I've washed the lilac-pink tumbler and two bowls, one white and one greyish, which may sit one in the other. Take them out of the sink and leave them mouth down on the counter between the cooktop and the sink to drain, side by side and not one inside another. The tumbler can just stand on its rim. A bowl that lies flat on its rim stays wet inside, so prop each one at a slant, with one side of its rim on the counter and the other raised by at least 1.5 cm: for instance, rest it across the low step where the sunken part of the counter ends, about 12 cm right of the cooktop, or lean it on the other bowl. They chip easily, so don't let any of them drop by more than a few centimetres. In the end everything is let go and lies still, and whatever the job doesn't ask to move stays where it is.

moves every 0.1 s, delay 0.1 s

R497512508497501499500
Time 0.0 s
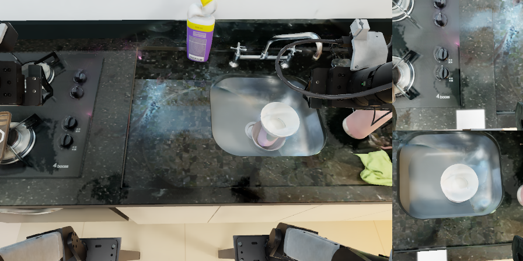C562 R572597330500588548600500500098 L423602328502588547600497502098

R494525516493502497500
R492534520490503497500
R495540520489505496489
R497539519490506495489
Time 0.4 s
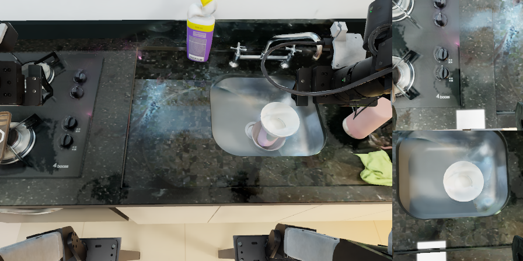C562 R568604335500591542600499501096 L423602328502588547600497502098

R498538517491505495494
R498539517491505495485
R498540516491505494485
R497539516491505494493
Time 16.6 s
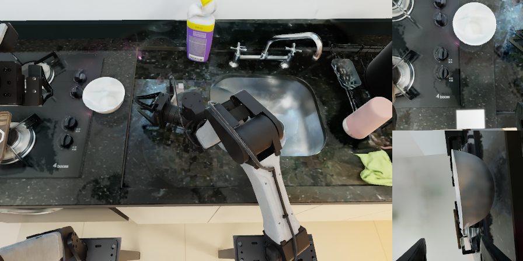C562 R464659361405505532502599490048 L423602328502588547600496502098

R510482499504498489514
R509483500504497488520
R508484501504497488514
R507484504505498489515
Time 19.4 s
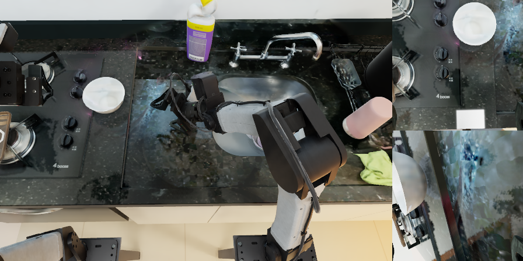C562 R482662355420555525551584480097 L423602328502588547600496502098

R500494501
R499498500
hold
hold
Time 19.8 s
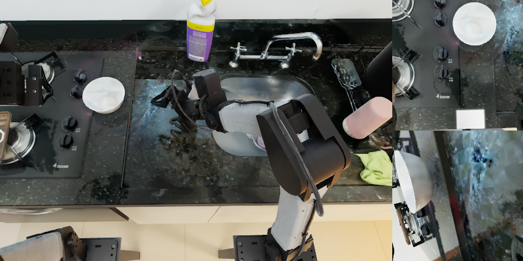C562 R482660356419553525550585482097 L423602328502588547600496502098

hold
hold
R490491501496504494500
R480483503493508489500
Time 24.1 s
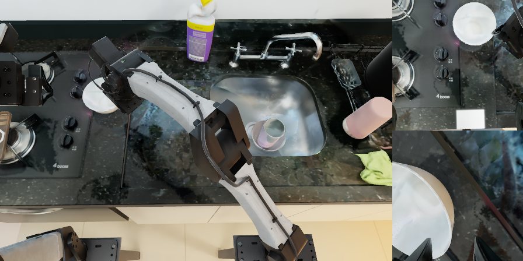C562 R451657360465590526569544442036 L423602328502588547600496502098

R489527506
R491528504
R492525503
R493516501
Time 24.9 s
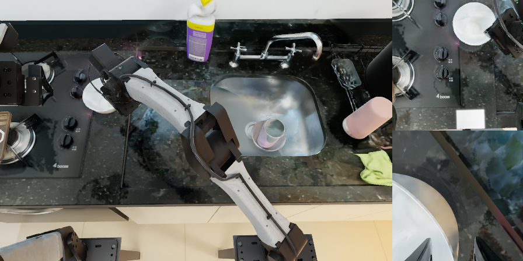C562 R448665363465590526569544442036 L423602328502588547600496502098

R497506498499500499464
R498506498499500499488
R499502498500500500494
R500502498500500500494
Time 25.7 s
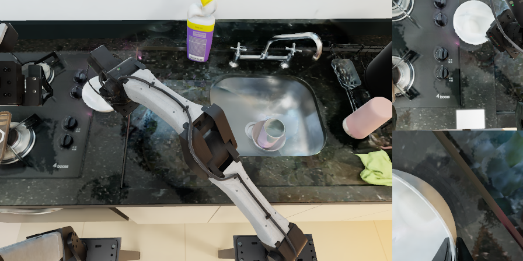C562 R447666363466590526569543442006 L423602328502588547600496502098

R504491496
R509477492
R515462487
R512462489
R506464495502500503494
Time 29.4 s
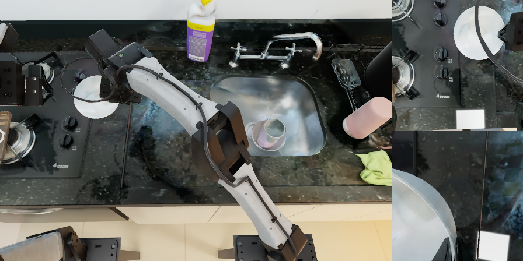C562 R451651360466591525594532512006 L423602328502588547600496502098

R504505507508473491494
R505511506507473490495
R507514505507473490495
R506514505508473491495
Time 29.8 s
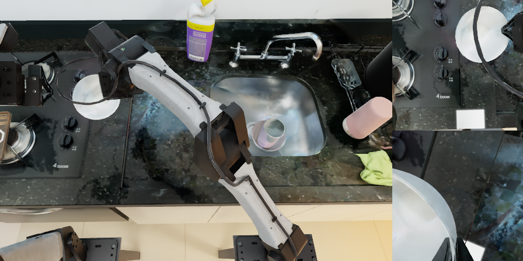C562 R452647361465590527589523538006 L423602328502588547600496502098

R506514505509473493495
R508511501509474494495
R508499500511474496494
R506486500513474499495
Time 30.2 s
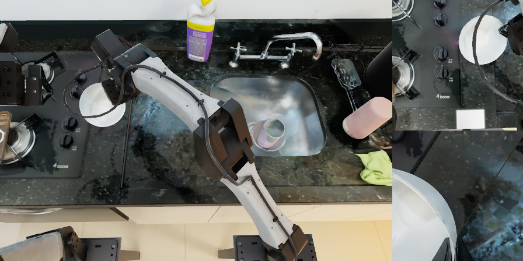C562 R452654363465590527580513558006 L423602328502588547600496502098

R505482500514473501495
R505485499513473500495
R506492498513474499495
R505496497513475499495
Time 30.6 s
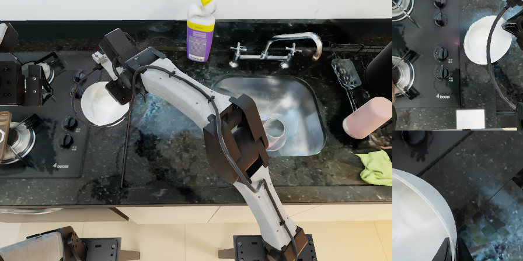C562 R453650365457584533561501579006 L423602328502588547600496502098

R505497496513475499495
R505495496514475499495
R505493497515476500495
R505492497516476500495
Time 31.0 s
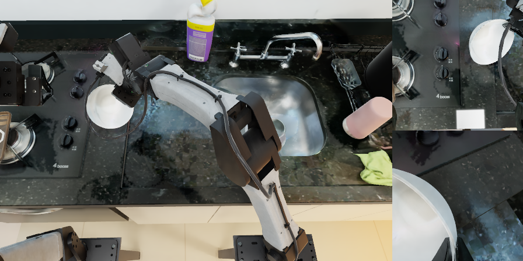C562 R454650365449579535542487590006 L423602328502588547600496502098

R504493497516477500495
R504494497517477499495
R504495496517478499494
R504495496518478499495
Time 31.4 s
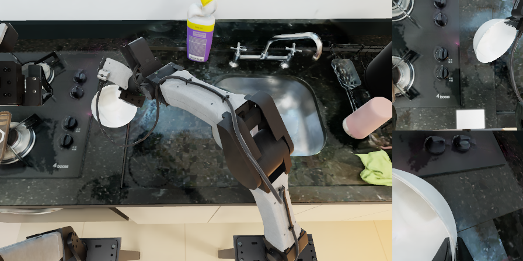C562 R454648366441571539524469592006 L423602328502588547600496502098

R504495496518479500495
R504495496519479500495
R504495495519480499495
R504496495519481499495
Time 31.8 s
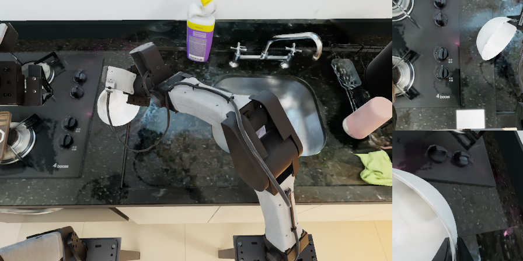C562 R454647367433561542508450586006 L423602328502588547600496502098

R504495495520482499495
R504495496521482499495
R505495496521483499495
R505496496522483499495
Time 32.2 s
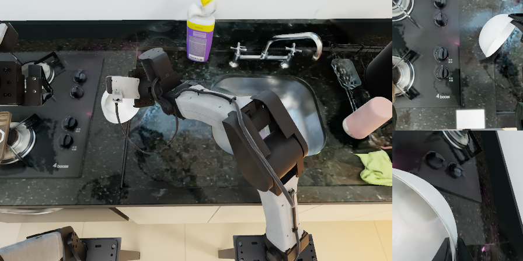C562 R455646368426551544497431573006 L423602328502588547600496502098

R505497495522484499495
R504497495522485499495
R504499495522486498495
R504502495523487498494
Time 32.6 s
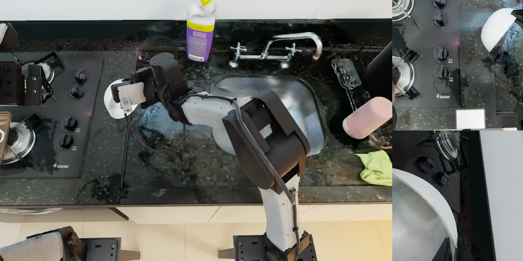C562 R455644369419537546490415552006 L423602328502588547600496502098

R505506496523488498495
R505511496522489497495
R505518497520491497495
R505525498519492498495
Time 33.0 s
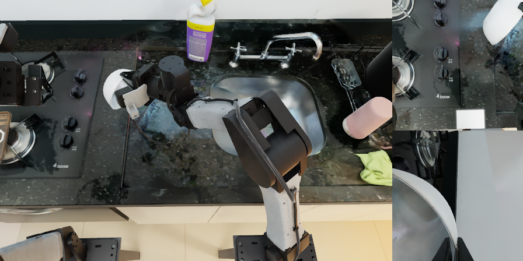C562 R456636369414519547491403523006 L423602328502588547600496502098

R506531499514493503495
R507533499511493507495
R507533500507494511495
R507533500503494514495
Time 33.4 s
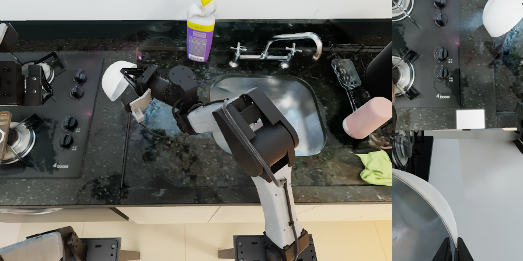C562 R457634370410495544503400496006 L423602328502588547600496502098

R505536501498495510494
R503535503494496505495
R502526505496497504495
R502517506499498504495
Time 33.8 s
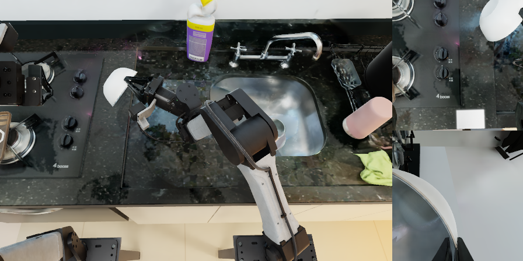C562 R457641368409483539515401493006 L423602328502588547600496502098

R503516507498499502495
R503519506496500500495
R503517505497500500495
R503515505
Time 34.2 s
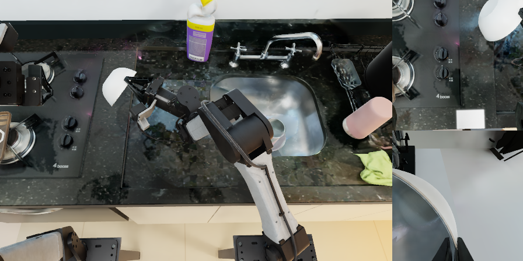C562 R457641368410480538518402492006 L423602328502588547600496502098

R503516506497500499495
R503516506497500499495
R503514505
R502509503
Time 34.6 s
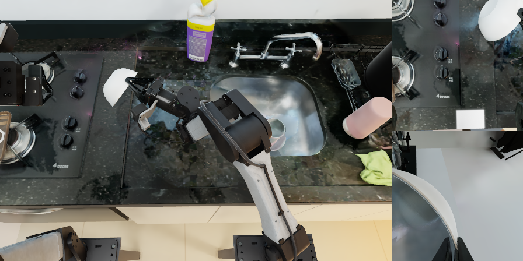C562 R458643369410481538518402494006 L423602328502588547600496502098

R500503501
hold
hold
hold
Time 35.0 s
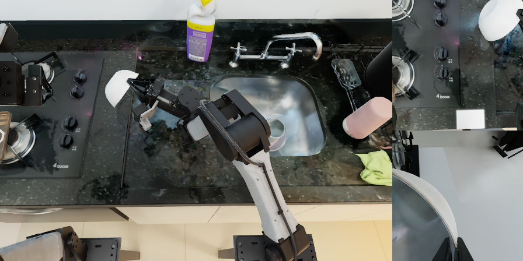C562 R458645370410481538518402495006 L423602328502588547600496502098

hold
R500505500
R499510499
R499515499
R499516499499500499495
R499510499
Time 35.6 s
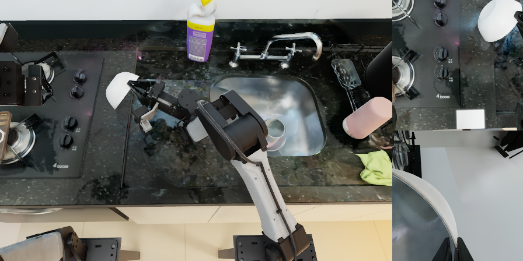C562 R458648370409481538518402495006 L423602328502588547600496502098

R499505500
R499505499
R500505499
R500505499499500499514
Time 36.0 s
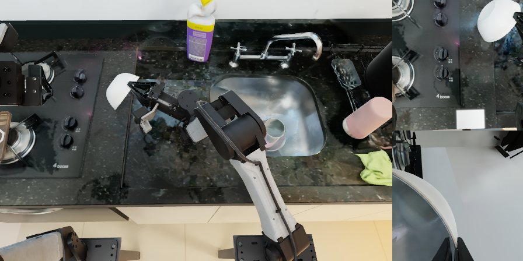C562 R458648370409481538518402495006 L423602328502588547600496502098

R500505499499500499506
R500505499
R500506499
R500506499
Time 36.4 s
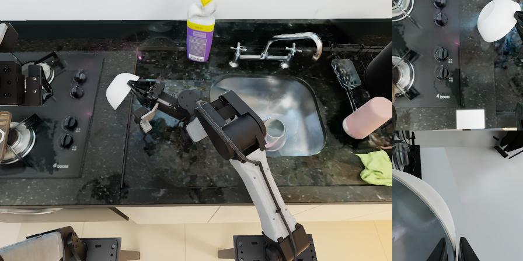C562 R458648370410481538518402494012 L423602328502588547600496502098

R500506499
R500506499
R504506497
R508507495
R512508493498500497500
R515506493
R511501495
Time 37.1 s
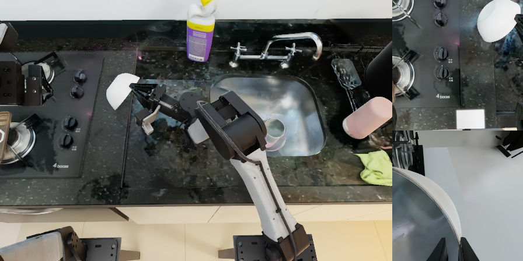C562 R460651369409483539517401496012 L423602328502588547600496502098

R506493496
R502488497
R502488497503500501500
R502486497502500499508
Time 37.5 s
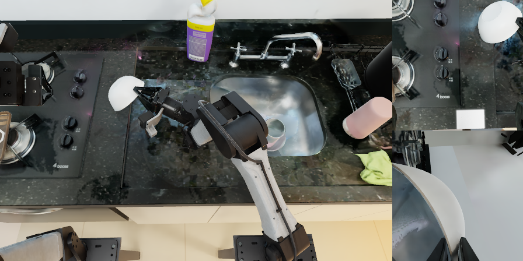C562 R462653368409486539515401498012 L423602328502588547600496502098

R502485497501500497508
R502481498501500496513
R502474499503499496510
R502477500502499494516
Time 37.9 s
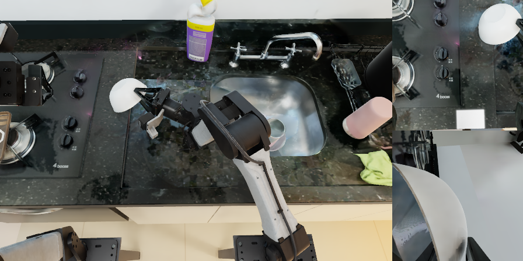C562 R462655368409492540510401502026 L423602328502588547600496502098

R504481499501500491512
R505483498500500490517
R504483498501499489512
R505485498501499488518
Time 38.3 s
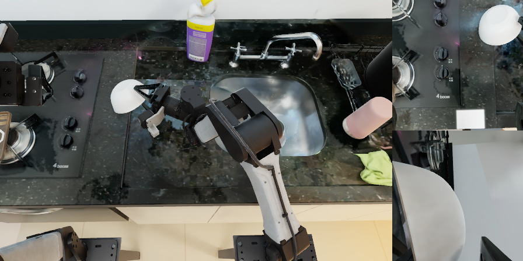C562 R463656368409506540497400509048 L423602328502588547600496502098

R506487498501499487513
R506489497501499486520
R506490498502499486514
R505490501503499487516
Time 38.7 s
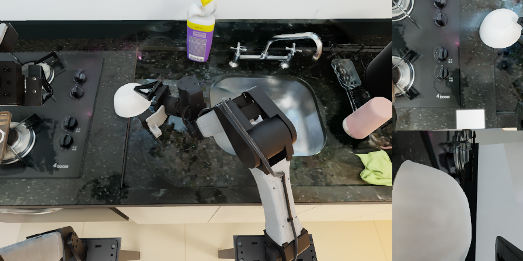C562 R465660366411527537479404518073 L423602328502588547600496502098

R504490504503499488510
R501488507504500489512
R499483510506500491507
R498480512507500492508
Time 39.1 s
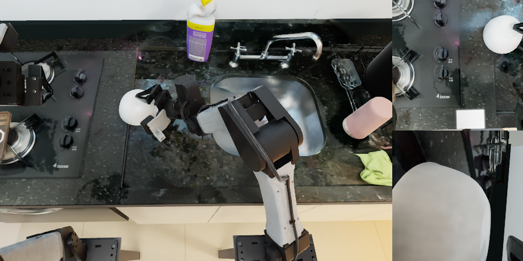C562 R467668363416544532463411525089 L423602328502588547600496502098

R497481511506500492505
R499483510505500493500
R501486508505500494500
R503487506505500495500
